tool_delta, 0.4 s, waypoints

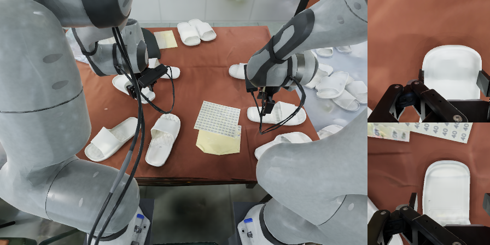R 305 650 544, 0 100 0, 11 0 99, 87. L -189 677 643, 0 100 0, -68 0 -74, 72. Camera 710, -2 81 59, 100 2 0

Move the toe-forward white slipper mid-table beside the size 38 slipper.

R500500500500500500500 L434544497499500471461
